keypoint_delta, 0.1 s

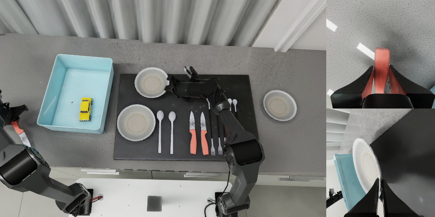R 50 853 436, -71 62 33, 56 78 -26, 4. L -561 866 294, -15 98 14, 83 5 55, 24. Camera 921, 3 93 38, 100 -3 0

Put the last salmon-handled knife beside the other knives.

R503490500500498502495492504 L502492500477499490518501517
